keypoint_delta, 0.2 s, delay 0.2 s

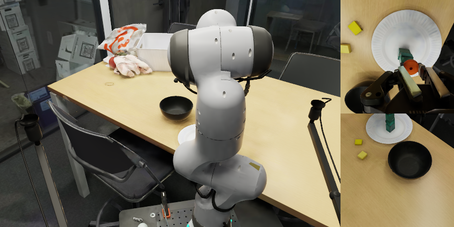R 139 722 979, -11 99 4, -42 -1 -91, 36. Camera 842, 0 57 82, 100 1 0

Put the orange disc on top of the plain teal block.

R499499506482499470513499535
